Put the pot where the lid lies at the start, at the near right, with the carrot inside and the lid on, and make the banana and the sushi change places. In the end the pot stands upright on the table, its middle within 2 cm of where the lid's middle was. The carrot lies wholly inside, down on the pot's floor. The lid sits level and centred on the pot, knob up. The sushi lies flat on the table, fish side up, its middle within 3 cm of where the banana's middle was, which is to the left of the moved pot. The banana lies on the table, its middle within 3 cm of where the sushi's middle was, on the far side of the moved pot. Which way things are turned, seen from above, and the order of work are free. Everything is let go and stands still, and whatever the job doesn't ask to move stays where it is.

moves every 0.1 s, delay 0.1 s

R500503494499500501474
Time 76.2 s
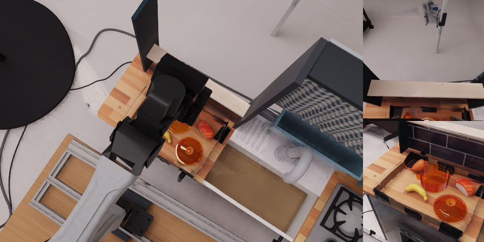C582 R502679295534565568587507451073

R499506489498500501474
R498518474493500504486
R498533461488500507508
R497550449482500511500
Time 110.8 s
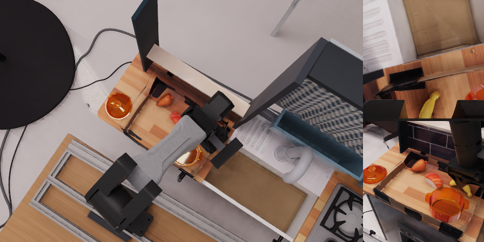C582 R518736279532595497428523435018

R500500500500500500530
R500500500500500500524
hold
hold
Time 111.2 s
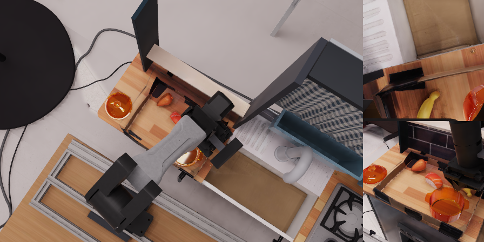C582 R518736279532595497428523435045

hold
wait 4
R505483505503500498500
R510466510505500496500
R504445512505500496500
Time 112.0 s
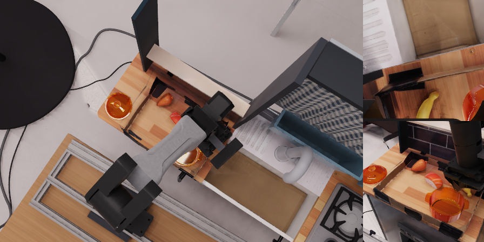C582 R517736277530595495427520434045

R500425517506500495500
R481421517504501497500
R463429516502501500500
R453454514500502503508
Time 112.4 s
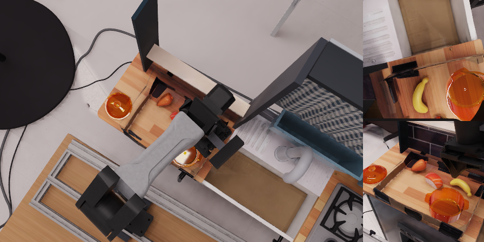C582 R509717277526596490427513432045

R453474513500504504508
R469500514500505503500
R483517516501505502500
R494524514502504501500
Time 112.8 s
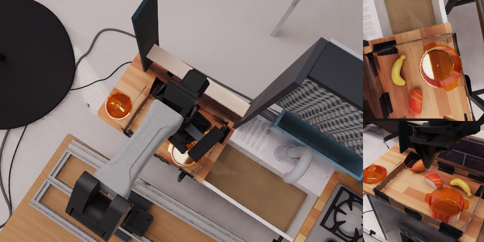C582 R498714280522597487427508432053

R496529509500503503500
R495518506500502503500
R494507505
R494501505
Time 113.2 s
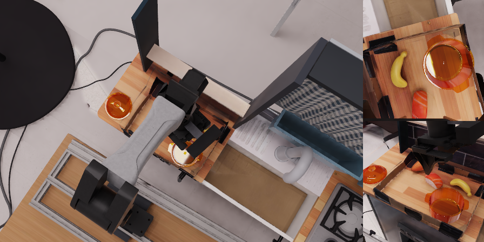C582 R498721280521597485425506434053

R495501505
R495501505
R494501505
R495501505
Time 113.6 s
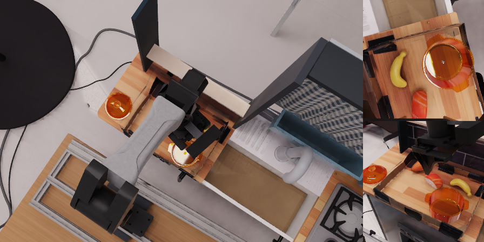C582 R498721281521597485425506434053

R497501503
R499500502
hold
hold
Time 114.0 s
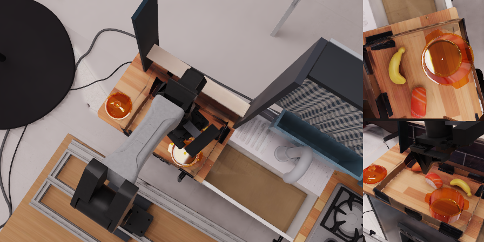C582 R496722282519597486424505435053

hold
R502506505500502499500
R504513509500503499500
R505523510500504499500
R504528507500504500500
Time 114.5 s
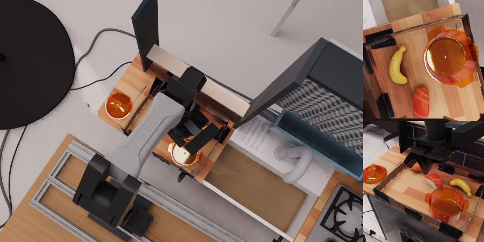C582 R498726284520597486423506436053

R501527501
R498526496
R498518496
R498512496
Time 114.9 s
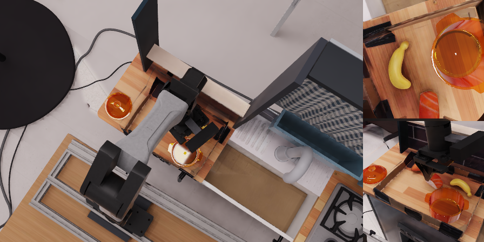C582 R498734286519597486422506438053

R498507496
R498504497
R498503497
R499503497
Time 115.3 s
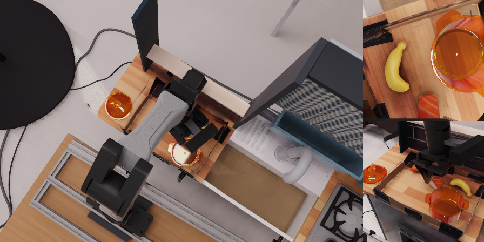C582 R498735285519597486422506438053

R499503497
R499503497
R499502497
R499502498
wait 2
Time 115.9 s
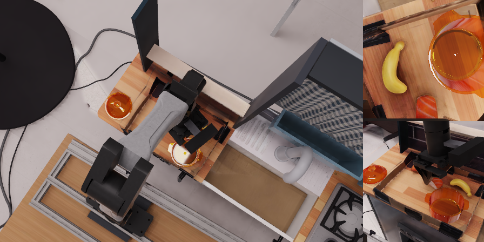C582 R498735285519597485422506438053

hold
hold
R501500500500500500464
R500500500500500500464
R500500500500500500479
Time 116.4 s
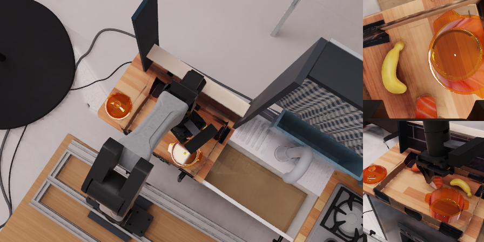C582 R498735285519597485422506438026

R500500499499500500492
R500500499499500500492
R500500499499500500492
hold
R504486506502500498490
R507473511505500497490
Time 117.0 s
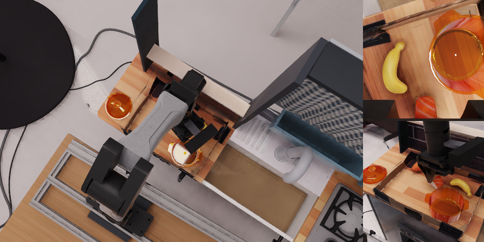C582 R498735284519597485422505438026

R503461508505500496490
R501452508507500495490
R487459494506500496490
R477470485505500496490
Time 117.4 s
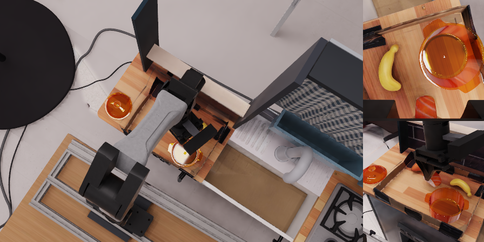C582 R495728282518597483422503438025

R472487480504500497490
R471502477
R483512487502501499490
R493516497503501499490
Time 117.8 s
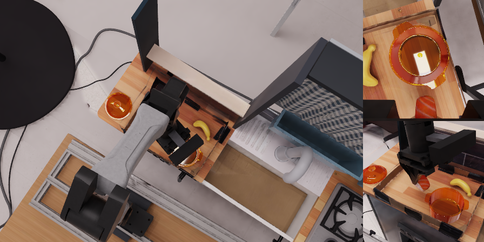C582 R486729274518597482422503437025

R499515502503501499490
R499513501
R499510500
R498507499
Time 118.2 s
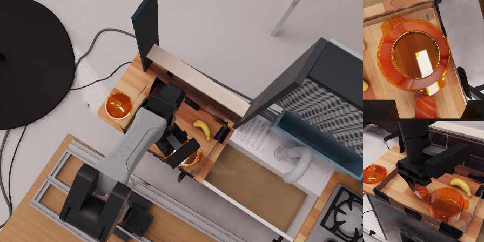C582 R486734275519597484422505438025

R499503500
hold
hold
R500499502
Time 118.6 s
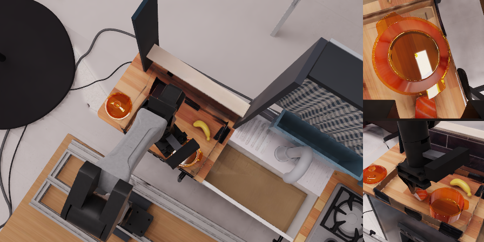C582 R486735275519597484422505438025

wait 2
R500499501501501499528
R500499501501501499528
R499499500501500500520
R499498501
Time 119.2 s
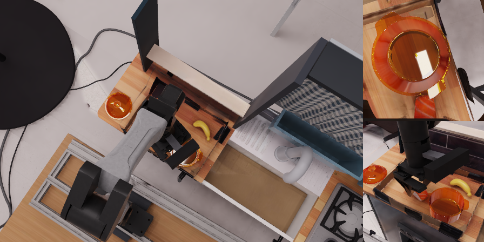C582 R486735275519597484421505438054

R500498501
R500498501
R500498501
R500498501
R500498501
R500498501
R503485506503499498500
R507472512505499497500
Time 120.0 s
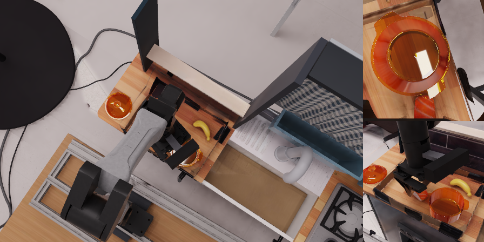C582 R486735275519597485422506438052

R507461514504495496500
R507455517503490495500
R504465516499481493500
R504477515495473490500
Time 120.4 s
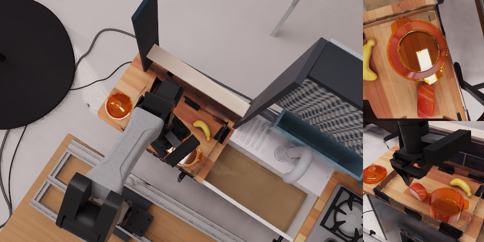C582 R485724278522597488427508432052

R504483516492462486505
R505483516491454483505
R506486514491449481500
R507488512491447479500
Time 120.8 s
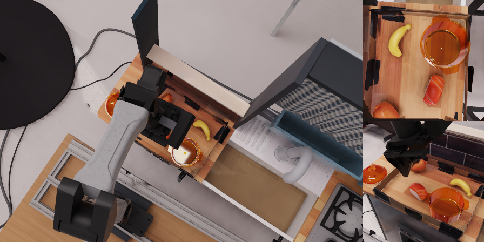C582 R483721284538593496464511407056

R506486509493446477500
R505488503492445476500
R506490501492447476500
R506491499493449477500
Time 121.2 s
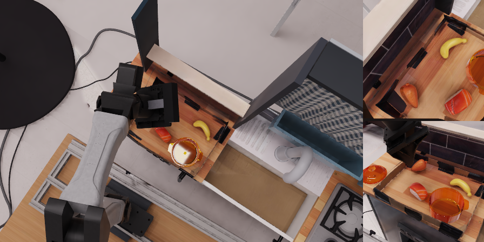C582 R483716292552580528522519404056

R505495496492456480500
R503498494492462483500
R501510497491471489500
R501520499491479493500
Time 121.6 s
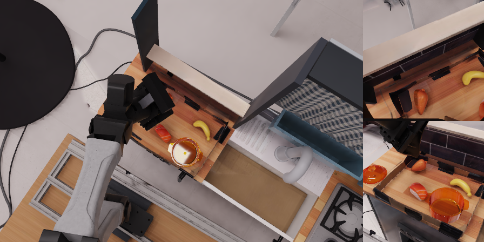C582 R484713294551570550560513421056

R502525500492487496500
R503527500493493498500
R503523498493497499500
R503518495493499500500
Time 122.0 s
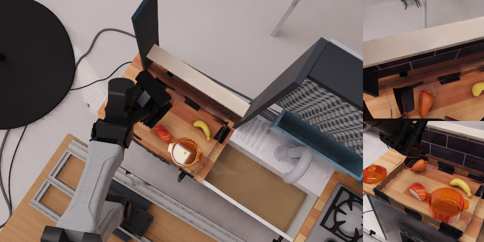C582 R484718296548569554569509428056

R504512495495500500500
R504510496496501500500
R504510496496501500500
R504510495496501501500
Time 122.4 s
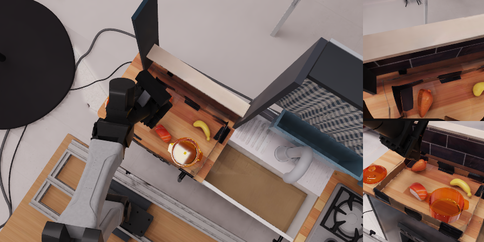C582 R484719296547570554570507429056

R503508496497501500500
R502505498
R500502499
hold
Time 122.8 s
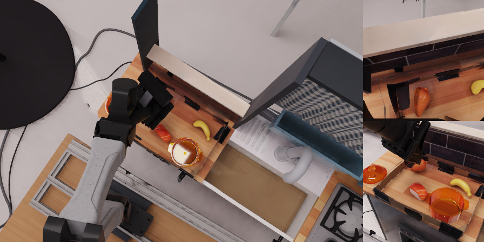C582 R484721295547572551569506428056

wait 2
R504507507
R508514515
R511525516
R512529515
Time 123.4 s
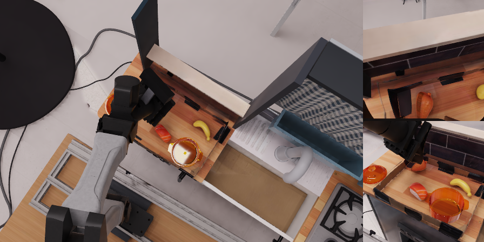C582 R487725299548571552569506428056

R510527511
R507526505498499501500
R504518502
R502512501
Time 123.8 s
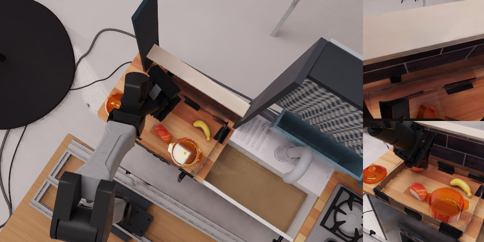C582 R490733302549571551568505427056

R500505502
R500502501
hold
hold
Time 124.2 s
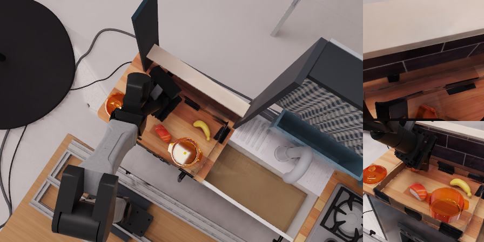C582 R490734303549571551569505427056

R499501501500499501464
R499501501500499501464
R499501501500500501479
R500501501500500501493
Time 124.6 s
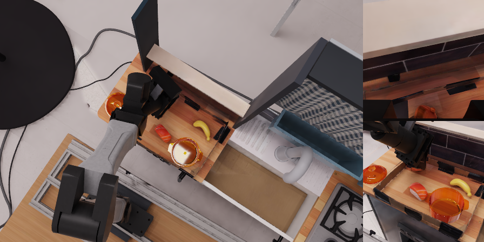C582 R490735303548571551569505428028

R500501501500500501493
R500501501500500501493
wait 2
R499485505502500499490
R499469509505500499490
R498455495505500500504
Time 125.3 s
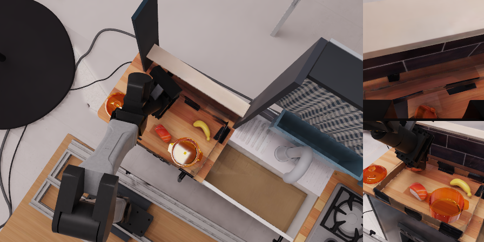C582 R490734302547573549569504428027

R498441485507500500500
R507442468506500501500
R515455453503500503500
R520468442499499504500
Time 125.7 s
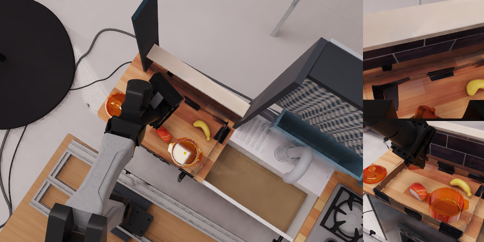C582 R491722288545577546567506426027

R519477437497497505500
R517480441496494505500
R516479448497493504500
R510492467499491503500
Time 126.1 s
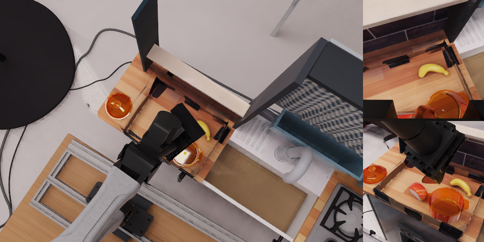C582 R499718264540584537561505421027

R508502484500490501500
R506508498501491499500
R504514502501494499500
R499513501499496500500
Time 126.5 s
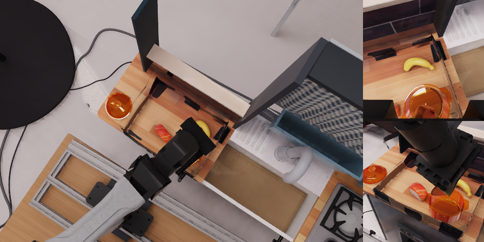C582 R503719261536584540566507425028

R497507499
hold
hold
hold
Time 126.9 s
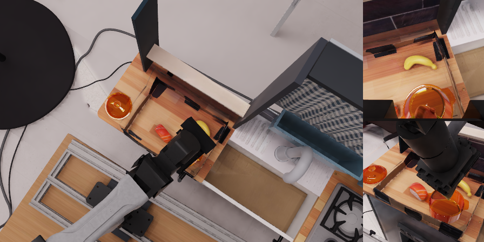C582 R502721261535585539567507426028

hold
hold
R501497500
R501497500
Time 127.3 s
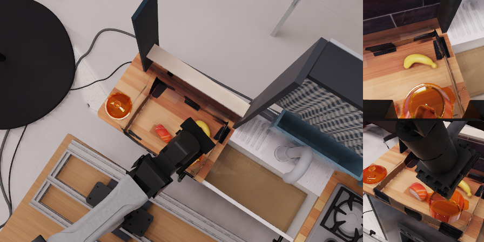C582 R502722261535585539567507426028

R501498500
R504506500
R507513501
R507523501
